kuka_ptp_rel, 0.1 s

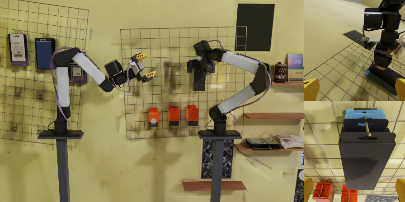R joints 51 38 55 -47 46 22, 215 -325 507, 94 1 -35, 2 -100 1, 94. L joints -78 90 44 72 1 64, 92 -40 544, 17 -88 43, -34 -47 -82, 87. Camera -1370 -4 667, 98 -4 -21, -3 -100 1

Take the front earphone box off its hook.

L: PTP_REL {A1 0.06, A2 0.73, A3 0.59, A4 0.39, A5 0.67, A6 0.53}
L: GRIP(85.7)
